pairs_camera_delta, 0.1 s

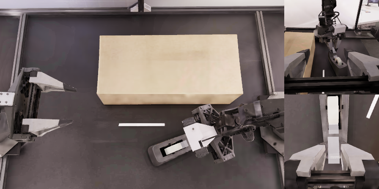R 159 127 728, -37 41 83, -36 -89 28, 17. L -152 22 528, 100 4 8, -1 95 -32, 61. Camera 815, -1 -28 -96

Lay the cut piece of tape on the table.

R: position x=+12 y=-10 z=-20 rotation rx=+0.5 ry=+1.5 rz=+3.5 grip=-5 | L: position x=+32 y=+17 z=+8 rotation rx=-1.8 ry=-8.8 rz=+4.7 grip=-6
